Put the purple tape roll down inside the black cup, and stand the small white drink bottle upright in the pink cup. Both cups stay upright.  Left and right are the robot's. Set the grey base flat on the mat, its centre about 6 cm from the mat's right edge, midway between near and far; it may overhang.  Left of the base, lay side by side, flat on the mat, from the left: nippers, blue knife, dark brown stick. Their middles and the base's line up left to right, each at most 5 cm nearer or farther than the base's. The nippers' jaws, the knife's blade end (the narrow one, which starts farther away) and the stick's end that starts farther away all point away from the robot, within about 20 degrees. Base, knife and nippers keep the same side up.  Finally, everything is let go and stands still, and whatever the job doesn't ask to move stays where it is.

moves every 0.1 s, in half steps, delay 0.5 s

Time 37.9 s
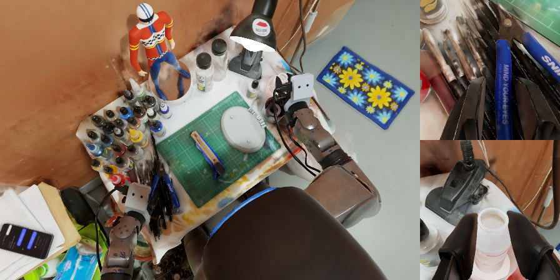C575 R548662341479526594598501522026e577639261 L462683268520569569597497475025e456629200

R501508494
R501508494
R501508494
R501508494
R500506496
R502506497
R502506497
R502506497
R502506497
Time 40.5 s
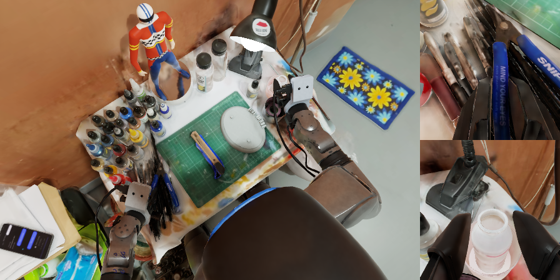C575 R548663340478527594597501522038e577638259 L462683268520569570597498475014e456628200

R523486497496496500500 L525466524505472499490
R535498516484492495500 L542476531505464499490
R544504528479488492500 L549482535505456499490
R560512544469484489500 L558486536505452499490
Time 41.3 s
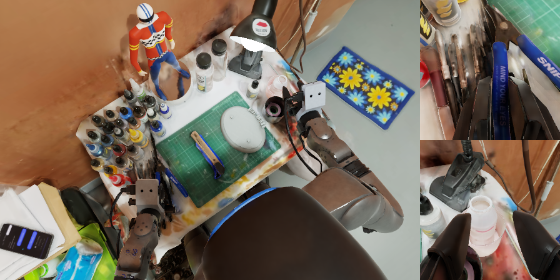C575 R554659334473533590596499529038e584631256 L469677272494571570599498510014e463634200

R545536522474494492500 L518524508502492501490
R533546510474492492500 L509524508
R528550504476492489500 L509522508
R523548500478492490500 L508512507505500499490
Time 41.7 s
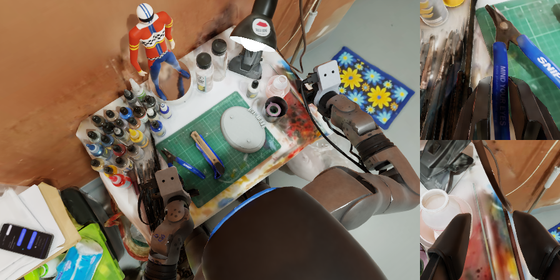C575 R564663341467554578592498540038e588624266 L477677277477572566594497535014e473643205

R520544498481494489500 L507502504
R519526499488496493500 L505500499
R516510500494500494500 L505500499
R514498504 L505500499
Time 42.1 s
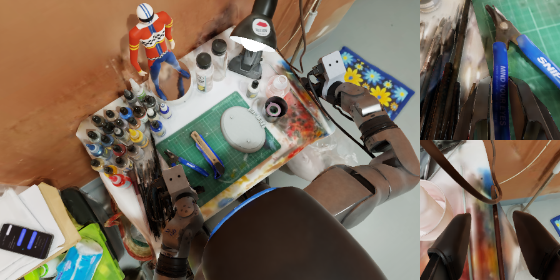C575 R569670344465565567589501546038e586623274 L479682278474572564593499538014e477645207

R508492507 L505500499
R508492507 L505500499
R508492507 L505500499
R509492508 L505498499
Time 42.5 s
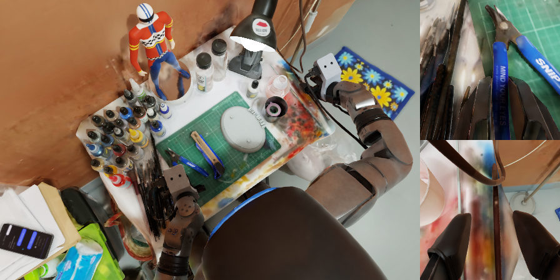C575 R570676344465572559587502549038e584623278 L479683279474571566592498538014e477645207

R508492507 L503498499
R509492508
R509492508
R508492507
R509492508
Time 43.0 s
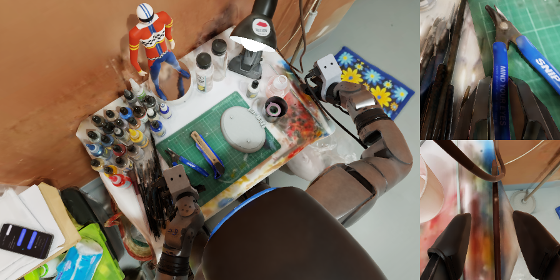C575 R570676343465572559587502549038e584623278 L479683279474571566592498538014e477645207

R509492508
R508492507
R509492508
R509492508
R508492507
R509492508
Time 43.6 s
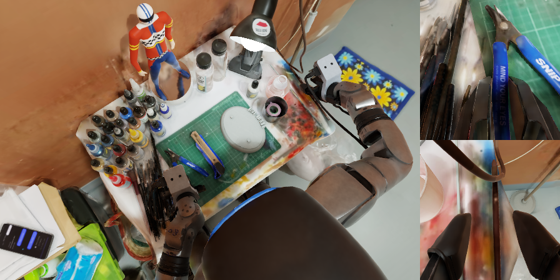C575 R570676343465572559587502549038e584623278 L479683279474571566592499539014e477645207

R508492507
R508492507
R508492507
R509492508
R509492508
R509492508
R509492508
R508496509503502499484
R504500509502502501484
R504504509502502501491
R502506504
R502506504
R501506505
R501508505
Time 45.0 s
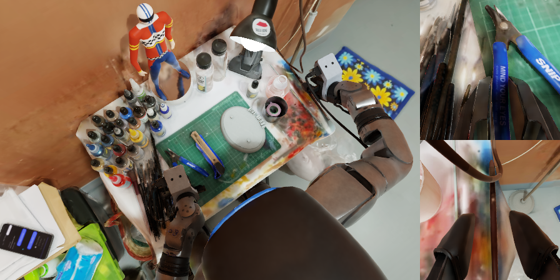C575 R570675344465572560587501549027e584623278 L479683279474571566592499539014e477645207

R502506504
R503508502
R502508504
R502510504
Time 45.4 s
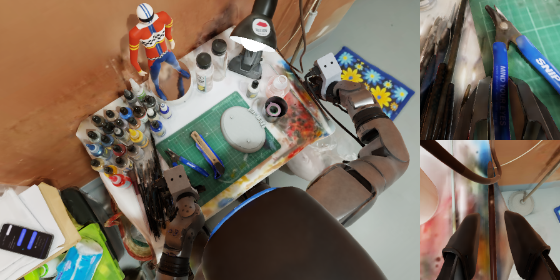C575 R570676345465572560587501549022e583624279 L479683279474571566592499539014e477645207

R502510504
R503510502
R502508501
R502510501
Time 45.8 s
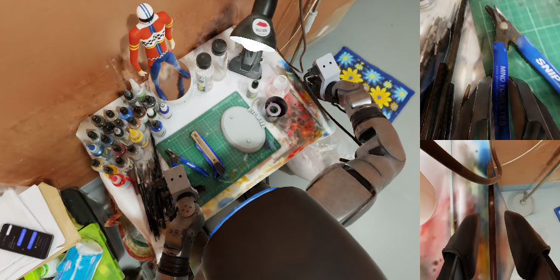C575 R570678346465572560587501549022e582625280 L479683279474571566592499539014e477645207

R502510501
R503508502
R503508502
R502508501
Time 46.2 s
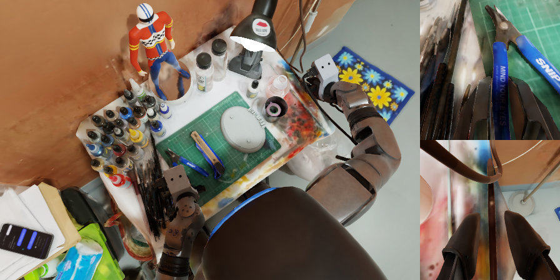C575 R570680346465572560587501549022e581626281 L479683279474571566592499539014e477645207

R502510501
R502508501
R502506501
R503504499
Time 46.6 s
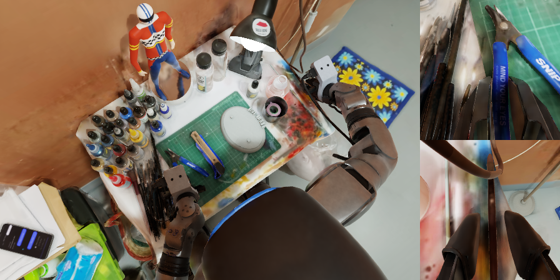C575 R570681346465572560587501549022e580627281 L479683279474571566592499539014e477645207

R503504499
R503504499
R502504497
R502504497
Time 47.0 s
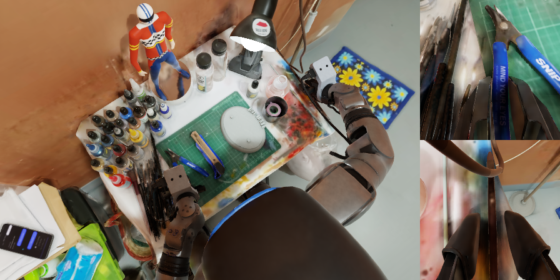C575 R570682346465572561587501549022e579628282 L479683279474571566592499539014e477645207

R502504497
R502504497
R502504497
R502504497
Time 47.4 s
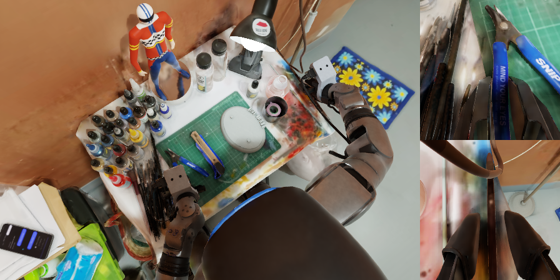C575 R570682346465571561587501549022e579628282 L479683279474571566592499539014e477645207

R502504497
R502504497
R502504497
R500500500500500500500
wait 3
R500500500500500500478 L500500500500500500514
R500500500500500500478 L500500500500500500511
R502500501500500500490 L500500500500500500509
hold
hold
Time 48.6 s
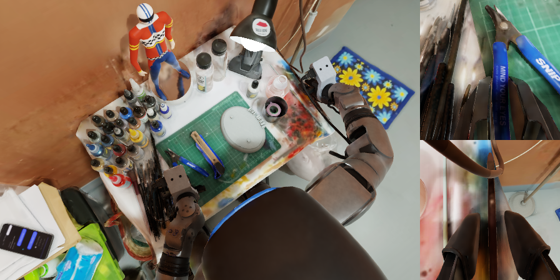C575 R570682346465571561587501549022e579628282 L479683279474571566592499538014e477645207

hold
R500486484 L501480498500504500500
R502474469 L502458497502506501500
R499452458 L496448491502508501500
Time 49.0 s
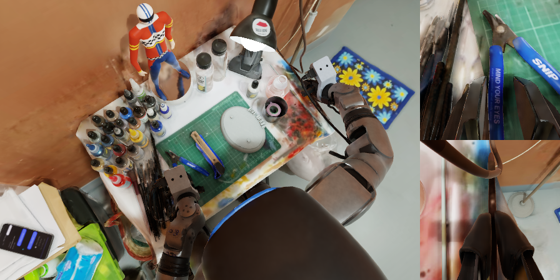C575 R570682346465571561587501549004e579628282 L480683279474571566592498538024e477645207

R495434460505502503497 L491452488503506499500
R484418475512498507497 L482464478500506500500
R478412485514496508497 L477470475500506500500
R479418497514496508497 L463476465500508500500
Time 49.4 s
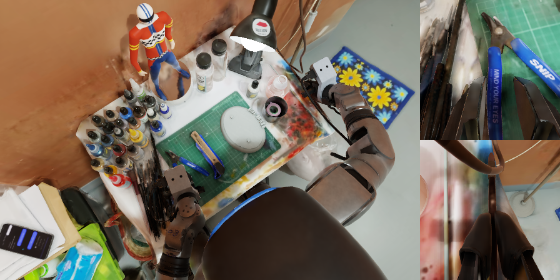C575 R571682342465573559587501550004e582626279 L480680278476570567593498536024e477645206

R480424502513494505497 L453478457503508499500
R476430502513494505497 L437476445503510499500
R475434499513494505497 L426468444507512500500
R464444495511492504497 L429466452509510501500
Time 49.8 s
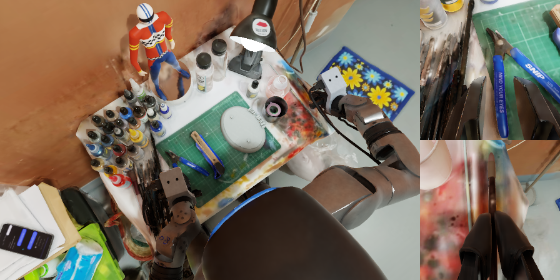C575 R571673333465573559587502549004e589620270 L477673275478570568595499532024e473642202

R458452492510492506497 L438466464511508502500
R449466484510490506497 L460474486509502501500
R445474480510488506497 L472486496505500503500
R431482472512484507497 L485492503
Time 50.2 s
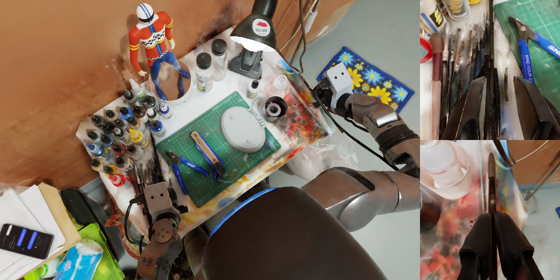C575 R569665331462570560586502552004e592615266 L470671266483571568596498526024e468635194

R420488463512480507497e496522479 L487498499
R397494450514476508497e492532482 L488500497
R382498444514472508497 L488500497
R372506438508476502497 L488500497
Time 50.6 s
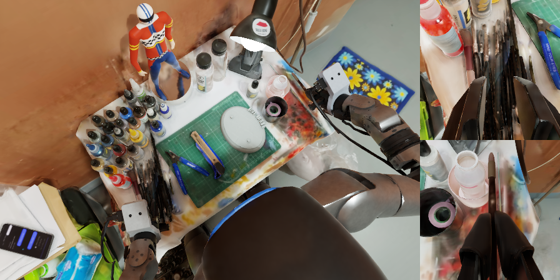C575 R561659328456566560582503557004e593614262 L462667259487568572598496521024e465625185

R370512437501482498497 L488500497
R379522437493490492497 L488500497
R393530438488496489497 L488500497
R404536438486498488497 L488500497e490490501
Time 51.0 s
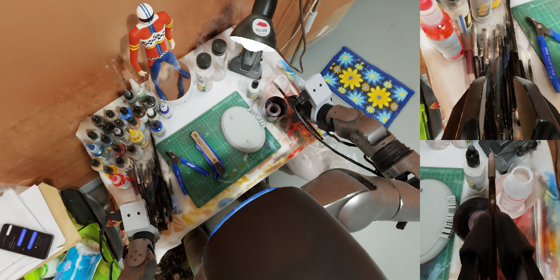C575 R545659320445560558574503568004e591618261 L462666260487568572598496521024e465625185

R412538440486498488497 L488500497e490490501
R429540447488496489497 L490500497
R440542456488496489497 L492502498
R459548467492504491497 L491502499
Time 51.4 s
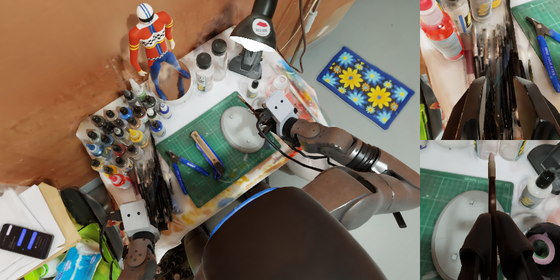C575 R524661312443561555569500572004e585627266 L462666260487568572598496521024e465625185

R464548475494508494497 L490502497
R477548484499512495497 L490502497
R482544492499514497497 L490502497
R487538495501512498497 L490502497
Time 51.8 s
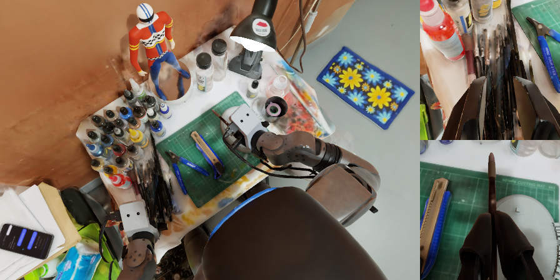C575 R510667304446568550569501573004e574638271 L462666260487568573598496521024e464624185

R489532496500512500497 L490502497
R489516498502506501497 L490502497
R489502498 L490502497
R491494499 L492500498
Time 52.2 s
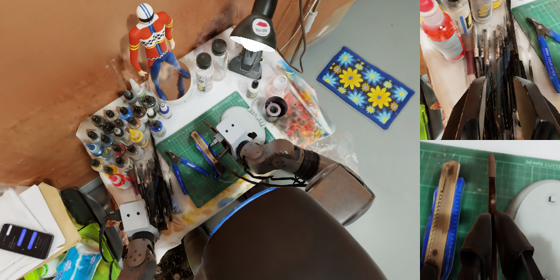C575 R506676301453572550573500568004e567643269 L462666260487568573598496521024e464624185

R489492498 L492500498
R489492498 L492500498
R489492498 L492500498
R489490498 L492500498
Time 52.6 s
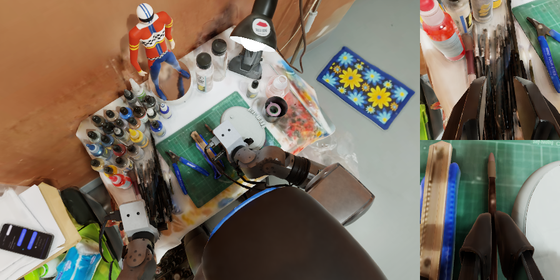C575 R505681301457574552577499564004e565645267 L462666260487568572598496521024e464624185

R489490498 L492500498
R489490498 L494500499
R489490498 L496500500
R489490498
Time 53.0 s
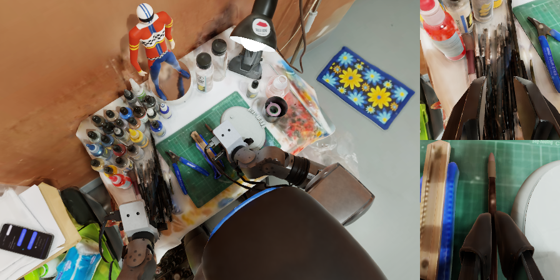C575 R505681301457573553577499564004e565645267 L462666260487568572598497521024e464624185

R490492497
R492494498
R496496500
R497496501
R497496501
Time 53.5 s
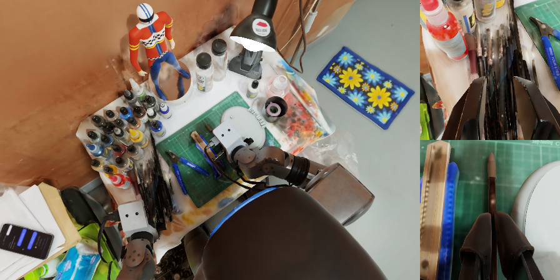C575 R505681301457573553577499564004e565645267 L461666260486568572598497522024e464624185

hold
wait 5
R500500500500500500514
R500500500500500500511
R500500500500500500508
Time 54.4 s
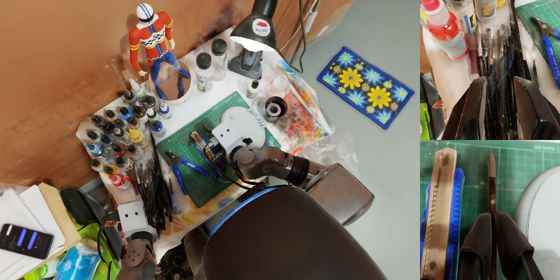C575 R504680301455572553576500565004e565645267 L461666260486568572598497522024e464624185

hold
hold
hold
R501478498500492500500
R502456497500486500500
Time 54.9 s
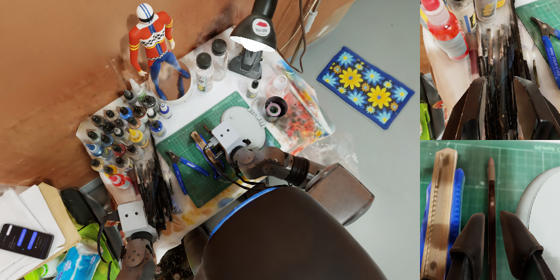C575 R504680301455572553576500565015e565645267 L461666260486568572598497522024e464624185

R511446497499480502500
R517448498499482502500
R527458502500482500500
R534466501498482499500
R551474508498480499500
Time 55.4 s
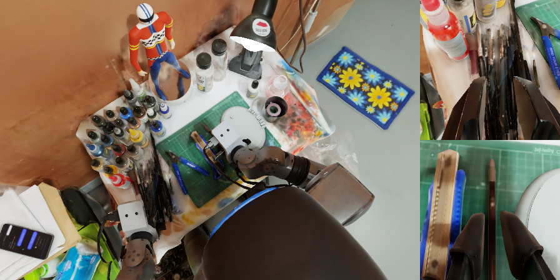C575 R504678300454572552575500566015e565644268 L461666260486568572598497522024e464624185

R558476511497478501500
R579472520501472503500
R592464525501466505500
R598456538508462507500
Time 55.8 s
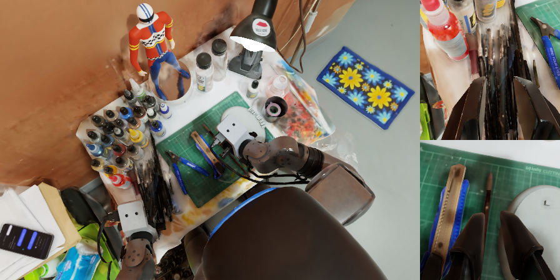C575 R508669301448572546566499575015e572639271 L461666260486568572598497522024e464624185

R591450546508462509500
R579456548512468507500
R567462543513474505500
R540476530511484502500
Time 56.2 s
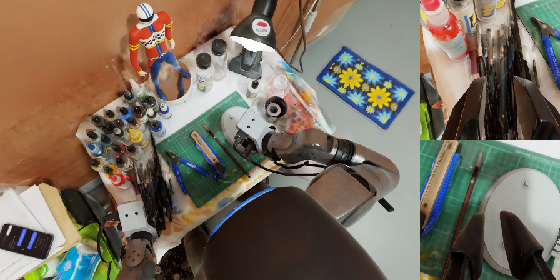C575 R524667300443576532553503585015e584626271 L461666260486568572598497522024e464624185

R522486522508492498500
R510492515
R509496512
R510498510
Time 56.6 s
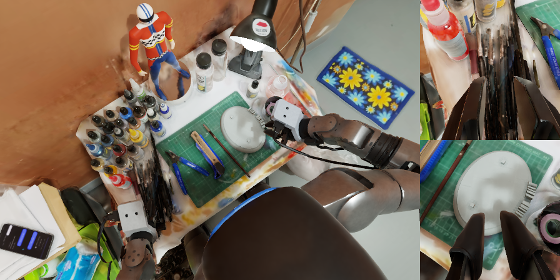C575 R538661304434572521535505594015e593611266 L461666260486568572598497522024e464624185

R510498510
R510498510
R510498510
R510500510
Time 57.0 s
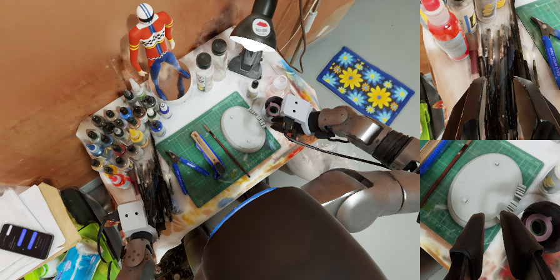C575 R539660306433571520531503595015e594609266 L461666260486568572598497522024e464624185

R510500510
R509500508
R508498507
R506498506
R506498506
R506500506
R506500506
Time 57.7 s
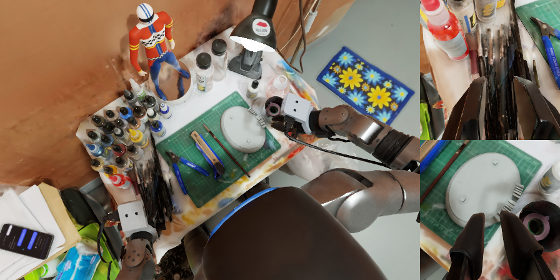C575 R540660306433571520531502595015e594609266 L461666260486568572598497522024e464624185

R506500506
R506498506
R506498506
R506500506
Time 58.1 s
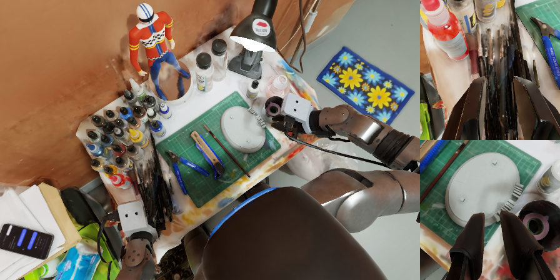C575 R540660306433572520531502595015e594609266 L461666260486568572598497522024e464624185

R506500506
R504500505
R506500506
R504500505
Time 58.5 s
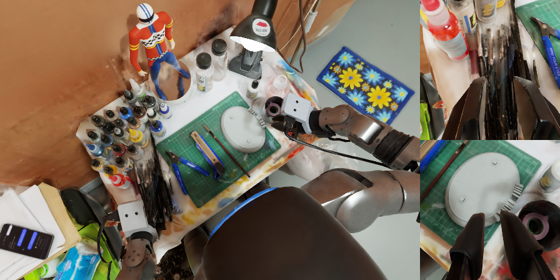C575 R540660307433572520531502595015e594609266 L461666260486568572598497522024e464624185

R504500505
R504500505
R504500505
R504500505
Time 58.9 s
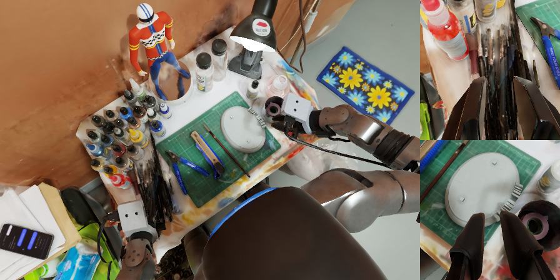C575 R540660307433571520531502595015e594609266 L461666260486568572598497522024e464624185

R504500505
R504500505
R504500505
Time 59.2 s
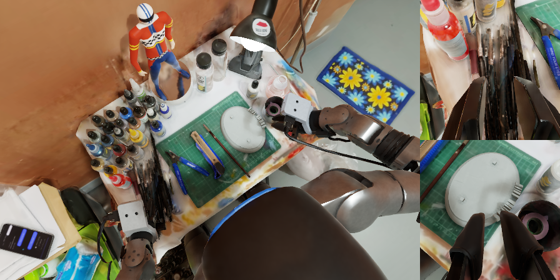C575 R540660307433571520531502595015e594609266 L461666260486568572598497522024e464624185

R504500505
R505500503
R505500503
R504500505
done
